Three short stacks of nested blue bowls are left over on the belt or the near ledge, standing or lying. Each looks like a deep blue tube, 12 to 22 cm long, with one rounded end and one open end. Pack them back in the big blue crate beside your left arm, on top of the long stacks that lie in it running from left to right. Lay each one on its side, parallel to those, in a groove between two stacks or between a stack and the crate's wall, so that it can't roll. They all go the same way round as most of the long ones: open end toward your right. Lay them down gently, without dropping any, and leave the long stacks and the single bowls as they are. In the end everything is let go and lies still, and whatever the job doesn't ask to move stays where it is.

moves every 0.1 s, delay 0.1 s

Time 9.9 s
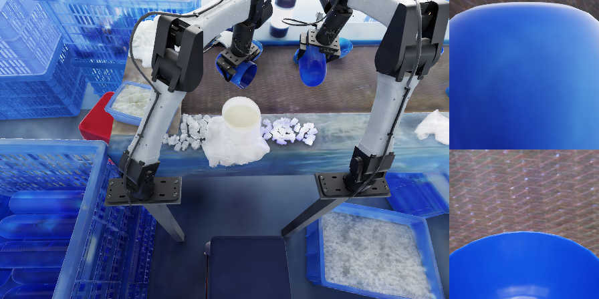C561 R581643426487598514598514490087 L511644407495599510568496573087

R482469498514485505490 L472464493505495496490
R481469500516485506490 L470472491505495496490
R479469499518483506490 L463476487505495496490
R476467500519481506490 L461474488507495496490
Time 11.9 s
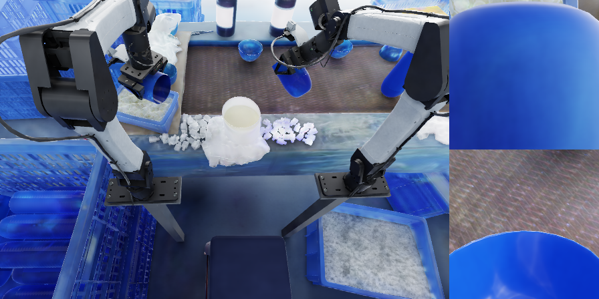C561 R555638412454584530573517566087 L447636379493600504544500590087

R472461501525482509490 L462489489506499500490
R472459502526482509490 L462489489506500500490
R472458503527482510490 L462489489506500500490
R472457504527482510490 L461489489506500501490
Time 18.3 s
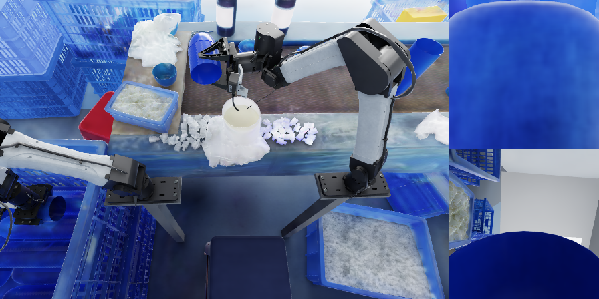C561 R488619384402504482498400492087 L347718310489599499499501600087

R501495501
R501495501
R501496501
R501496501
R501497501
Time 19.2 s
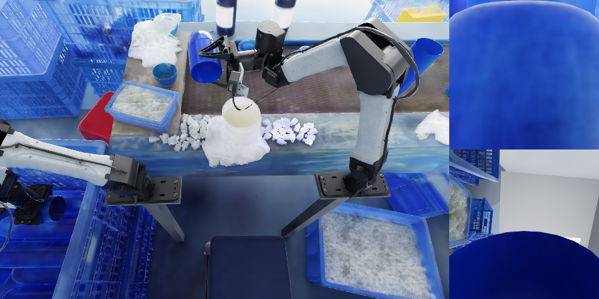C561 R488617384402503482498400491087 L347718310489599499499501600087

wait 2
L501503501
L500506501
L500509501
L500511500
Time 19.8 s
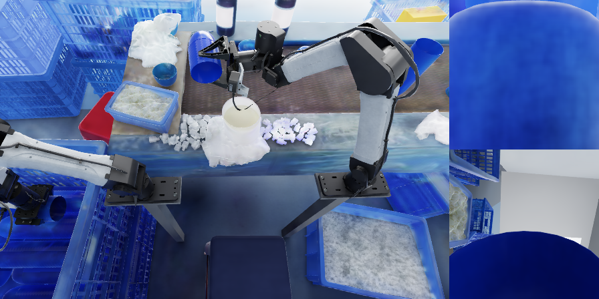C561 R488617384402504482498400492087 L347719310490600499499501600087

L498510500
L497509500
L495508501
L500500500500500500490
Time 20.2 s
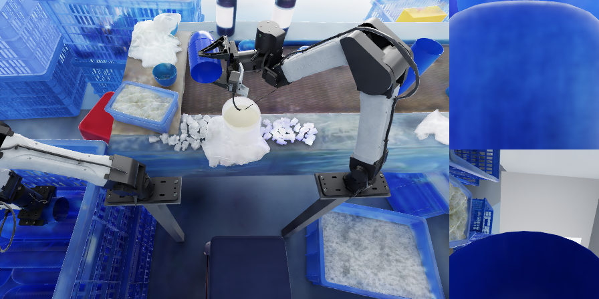C561 R488617384402504482498400492087 L348722310492600499499501600087

hold
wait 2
L500500500500500500514
L500500500500500500512
L500500500500500500510
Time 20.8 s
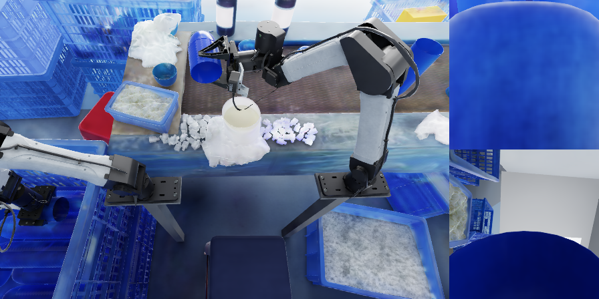C561 R488617384402504482498400492087 L348722310492600499499501600093

hold
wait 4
L501486500
L501472500
L502447500
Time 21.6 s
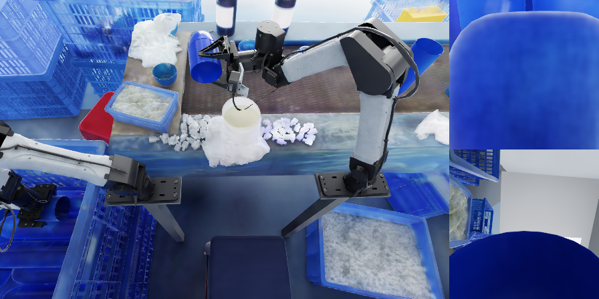C561 R488617384402504482498400492087 L348721310492600499499501600098

L502425500
L504413500501502500500
L511413501502503499500
L524421502503505495500
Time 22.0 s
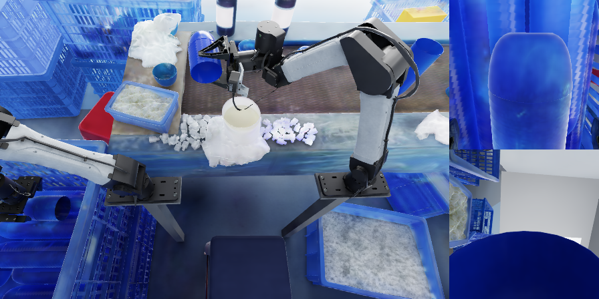C561 R488617384402504482498400491087 L345700310488599499499501600098

L534426504504506492500
L540429508505508490500
L541428512507509490500
L543429522509511490500
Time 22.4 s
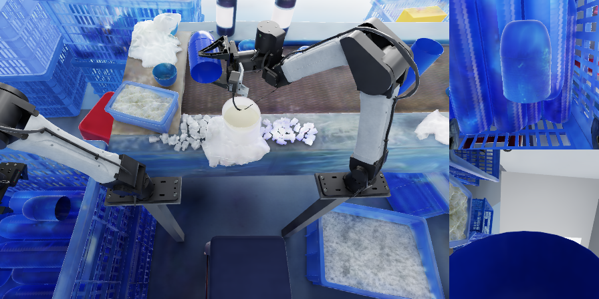C561 R488617384402504482498400491087 L351677311491600500504500600098

L544431531510513490500
L550439543511515489500
L555446552513517488500
L553459551513516488500
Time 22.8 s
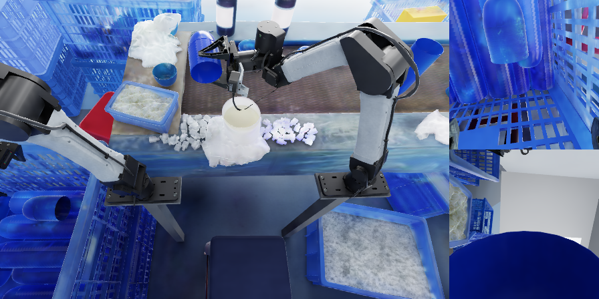C561 R488617384402504482498400491087 L359659316497600506513494599098

L547467545512514489500
L541472540511512490500
L538473539511511492500
L536472539511511493500
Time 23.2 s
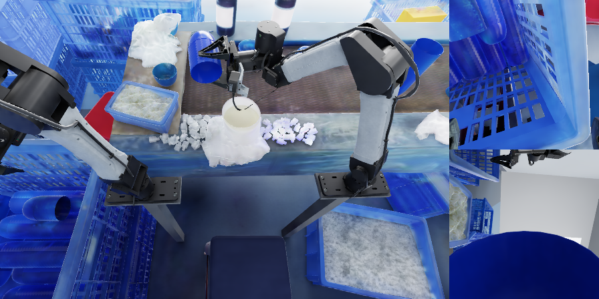C561 R488617384402504482498400491087 L372650332510598515528483595098

L536471539511511494500
L536471538511511494500
L537472538511510493500
L538472537512510493500
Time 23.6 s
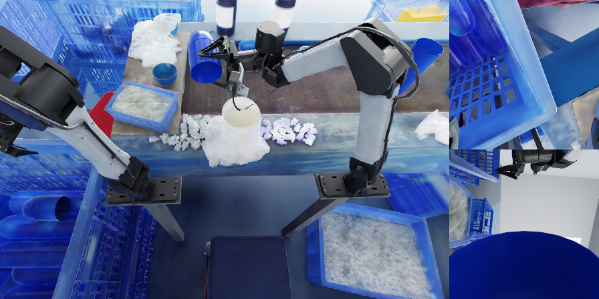C561 R488617384402504482498400491087 L381645343518596520538475589098

L539472535512510492500
L541472534512510492500
L541471533512510492500
L543471533512510492500
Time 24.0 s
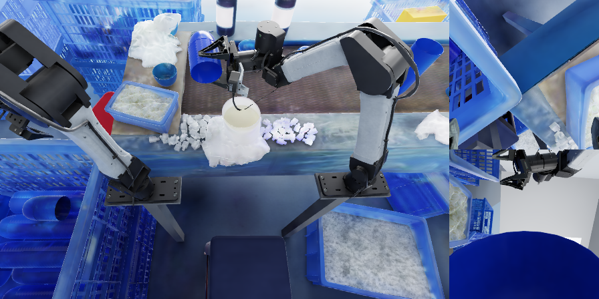C561 R488617384402504482498400491087 L391640353527593524546466582098

L544471531512510491500
L545471530512510491500
L546471528512511491500
L547471527513511490500
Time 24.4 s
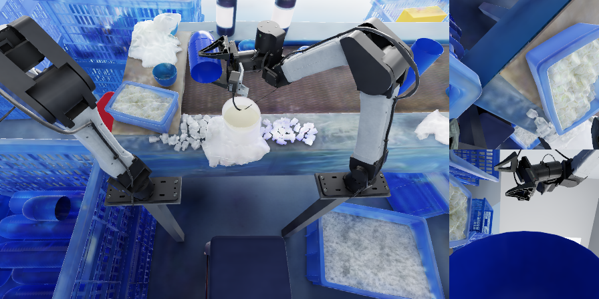C561 R488617384402503482498400491087 L402635363536589527553457573098

L547471526513511490500
L548471524513511490500
L549471523513511490500
L549471522513511490500
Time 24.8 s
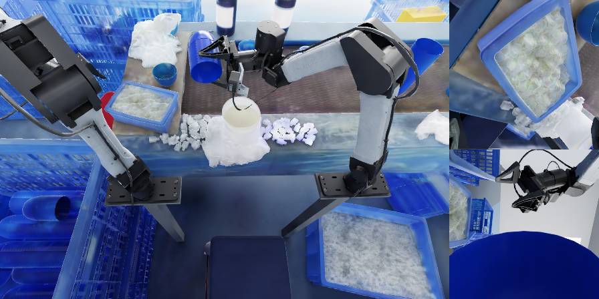C561 R488617384402503482498400491087 L415631371546584528558447562098

L549471521513511489500
L549472520513511489500
L549471519513511489500
L550471519513511489500
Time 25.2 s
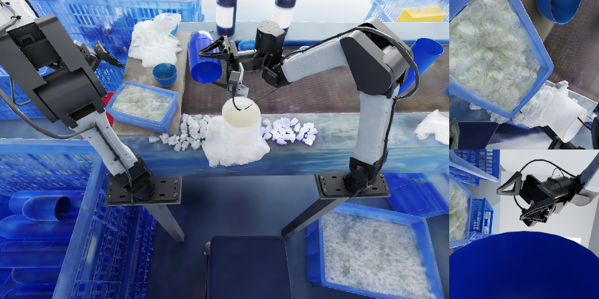C561 R488617384402504482498400491087 L428626378556578528562438549098

L549470519513511489500
L548470519513511488500
L547470520514510488500
L546470521514510488500
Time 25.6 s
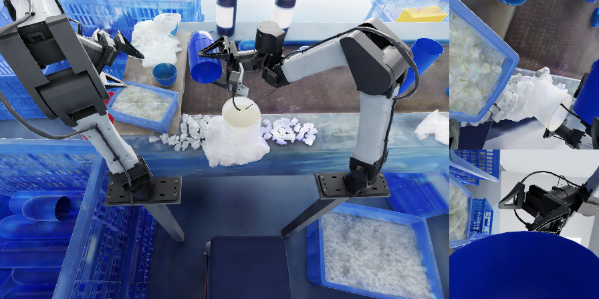C561 R488617384402504482498400491087 L440622382564572525563431536098

L546471521513510488500
L546470521513510488500
L543473520512510488500
L538476518510509488500
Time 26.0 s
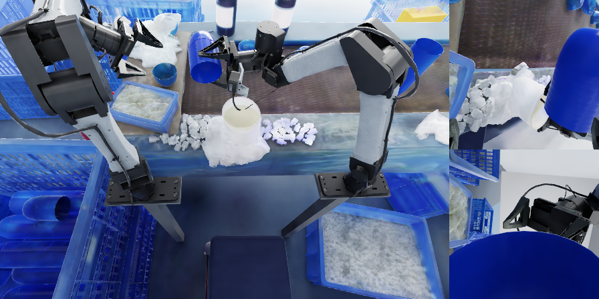C561 R488617384402504482498400491087 L456616389573564522561423519098

L531480516509507488500
L526482515507506489500
L522484512506505490500
L520484510506504491500
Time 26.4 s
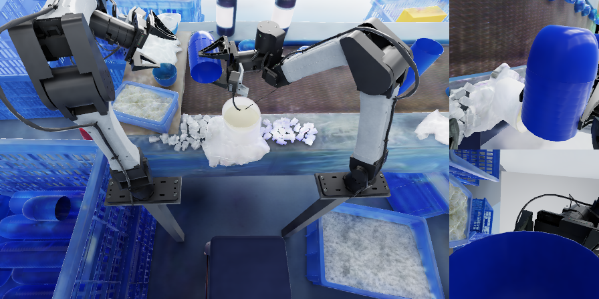C561 R488617384402504482498400491087 L465613393579559520558419510098

L517485508505504492500
L515486506505503492500
L514486506504503493500
L514487506504503493500
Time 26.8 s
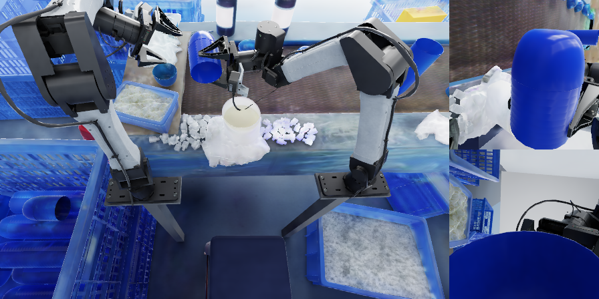C561 R488617384402504482498400491087 L469612395581556519556417506098

L514487506504504493500
L512488505504503493500
L509489503503502493500
L508489502503501494500
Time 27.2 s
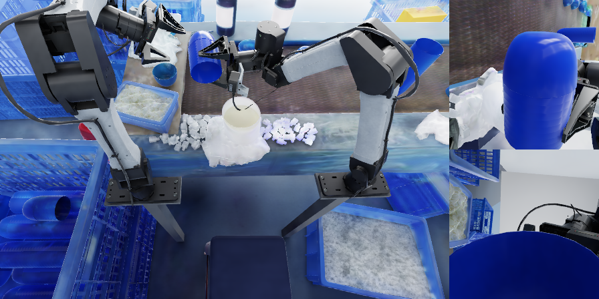C561 R488617384402504482498400491087 L471611396582555518555417503098

L507490501502501494500
L507490501502501494500
L506490500502502494500
L506490500502502494500
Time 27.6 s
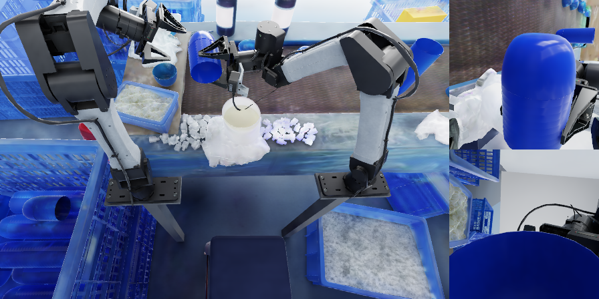C561 R488617384402504482498400491087 L471611397582554518555416503098

L506491500502501495500
L504494499502501497500
L502497499
hold
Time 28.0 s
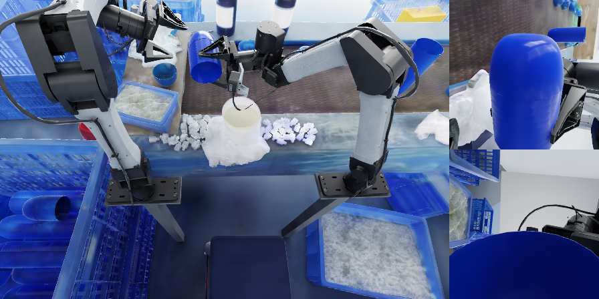C561 R488617384402504482498400491087 L473609397585550518551414502098

hold
hold
hold
L511507501
L523514502502500501500
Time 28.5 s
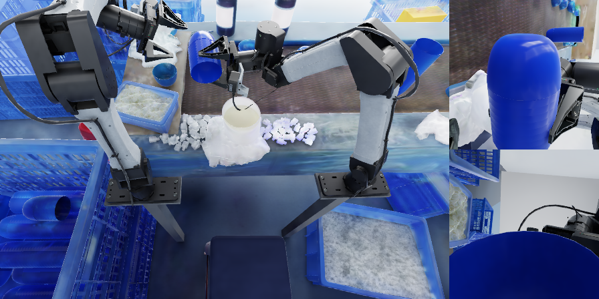C561 R488617384402504482498400491087 L473609397585550518550414501098

L532519504
L530516508502498501500
L522512513503496501500
L515511514503495502500
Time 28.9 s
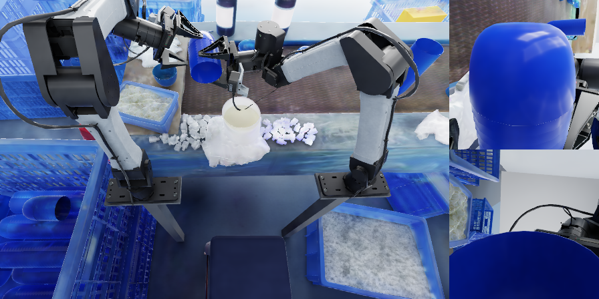C561 R488617384402504482498400491087 L484614396586548514549413499098

L512509513502495503500
L508506511502495503500
L506505509502496503500
L504506507502496503500
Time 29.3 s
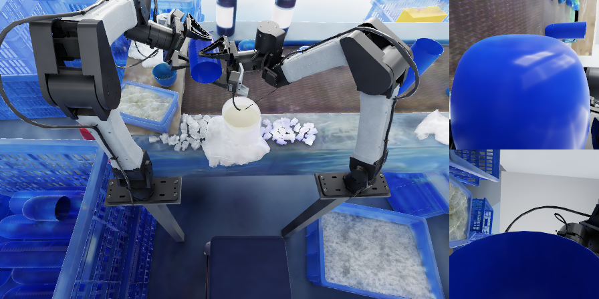C561 R488617384402504482498400491087 L489617398586548516548413499098

L504506506501496503500
L504507506501496503500
L504506506501497503500
L504506505502497503500
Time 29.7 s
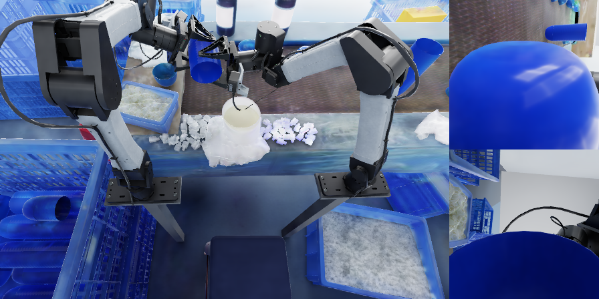C561 R488617384402504482498400491087 L491618399586548516548412499098

L502505505501497503500
L499505504501496503500
L497504504501496503500
L497504503501497503500
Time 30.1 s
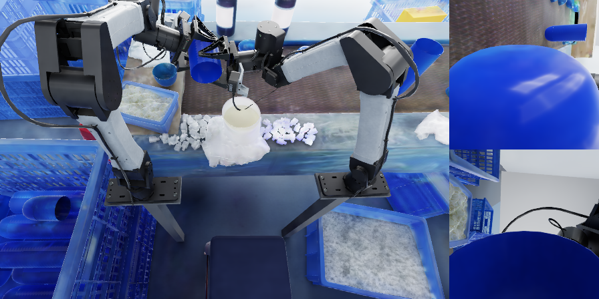C561 R488617384402504482498400491087 L493619400586547517548412499098

L497502503501497503500
L497502503501497503500
L498502502501497503500
L498501501
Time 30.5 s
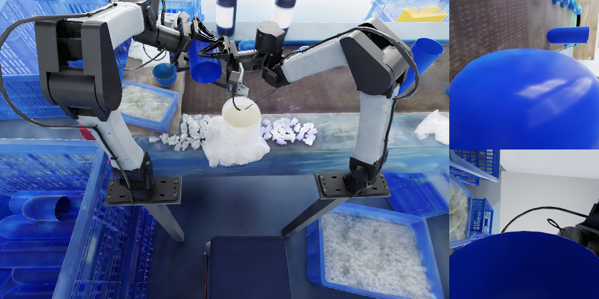C561 R488617384402504482498400491087 L492620400585549518550413499098

hold
hold
hold
hold
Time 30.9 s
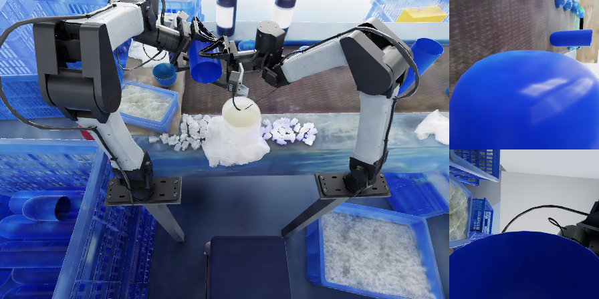C561 R488617384402504482498400491087 L492620401584550520551414499098

hold
L501500500500501500475
L501500500500501500475
L500500500500501500486
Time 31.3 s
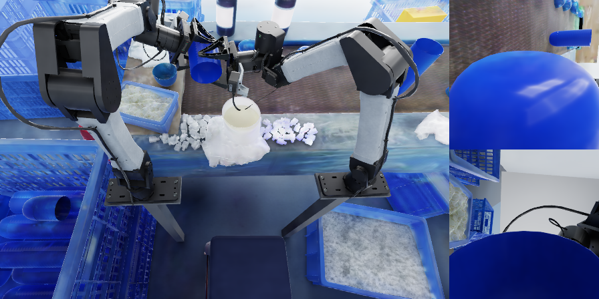C561 R488617384402504482498400492087 L492620401584550520551414499088

L500501500499500500486
L500501500499500500486
R500499499500500501514
R500500499500500501512
R500500500500500500510
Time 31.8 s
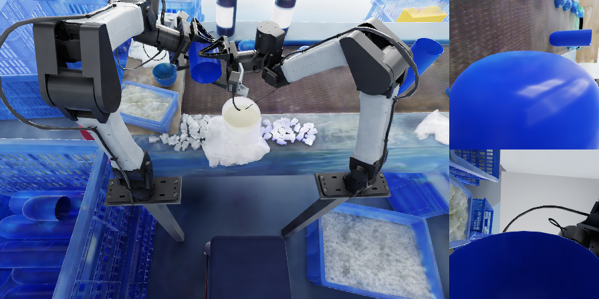C561 R488617384402503482499400491092 L492620401584550520551414499088

R500504500
R500504500
R500504500
R500504500
R500503500
R514504503 L487499497
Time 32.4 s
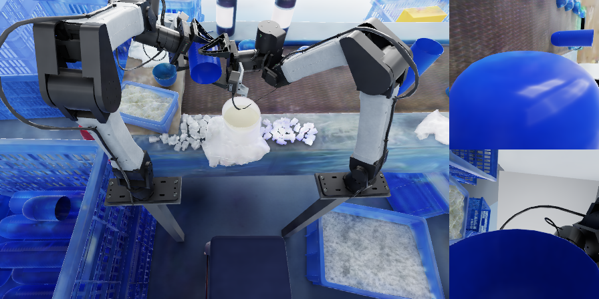C561 R488616384402502482500401490097 L492620400584551520552414500088

R529503506 L472498495
R542503506496502498500 L461499490500499500490
R551499505494503499500 L456498487499497500490
R550494500493503499500 L460495483499498500490
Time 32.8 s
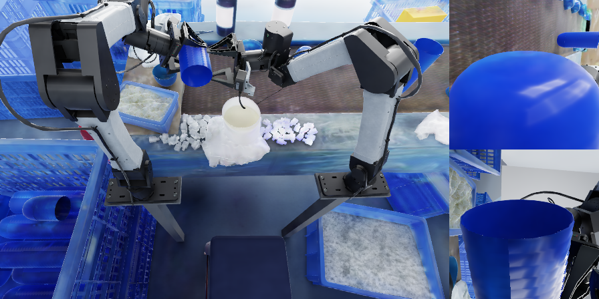C561 R493618387401504485497400492097 L485622399582553520553416503088

R541492495490504499500 L463494479498497500490
R534494494487505498500 L463493477498496501490
R529496494485507498500 L463493476497495501490
R528499496483509497500 L463493474497494502490
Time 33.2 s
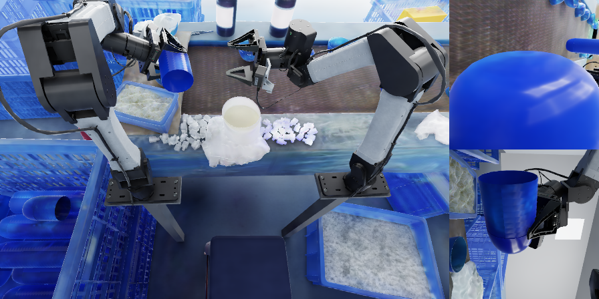C561 R508616389400503494497400498097 L469625394579557523555418513088

R528501499481511496500 L463494473497493504490
R528502501480512496500 L463495473497493505490
R528504502479512496500 L463496472496493505490
R529508503478513495500 L463498471495493505490
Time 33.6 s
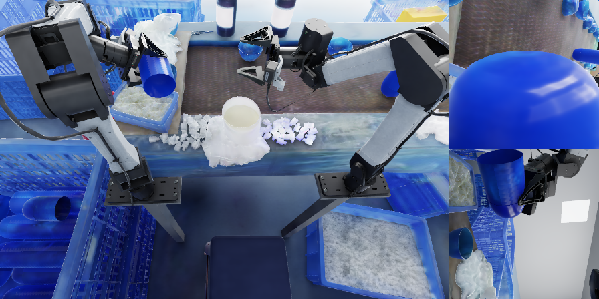C561 R516612389400504504497401509097 L455626389575560528557420521088

R529510503478513495500 L463499471494493505490
R529510502478513495500 L463499472494493505490
R528511501477513495500 L463499472493493505490
R528512501477513495500 L464500473493493505490
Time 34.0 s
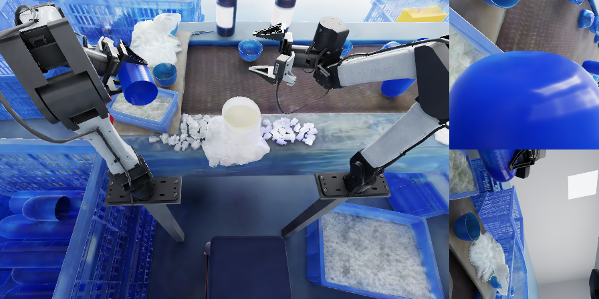C561 R524610391402507516497403523097 L441627382568566532558425531088

R528514501476513495500 L464502472492493504490
R529515501476513495500 L464504472491493503490
R529517500476513495500 L464505472490492502490
R529518499476512496500 L465505471490492502490
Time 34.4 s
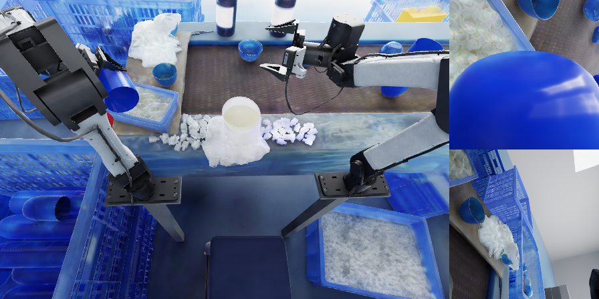C561 R532608393405512528499407536097 L427628376560572535559430541088

R529518498475512496500 L467505470490492502490
R529519498475512496500 L468505469490493502490
R528518497475513497500 L469506468489492502490
R528515498476513498500 L470507466489492502490
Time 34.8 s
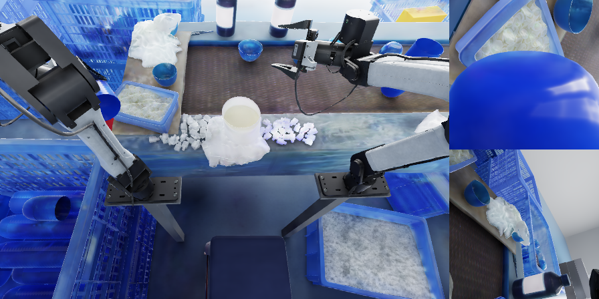C561 R541608395410519538503413550097 L414631369552577536558437552088

R528512498477513498500 L471508465489492501490
R528509499479514499500 L473508463489492501490
R527506499480514501500 L474509463489492501490
R527504499481514502500 L476509462489492501490
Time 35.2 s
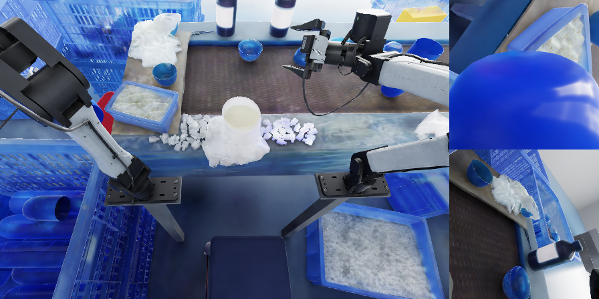C561 R549609396417528548510422562097 L402634360544582535555444562088

R527504500481514503500 L476509461490491502490
R526503500482515503500 L476510460490491502490
R526503499482515503500 L476511459490491503490
R526503498482515504500 L477512459490492503490
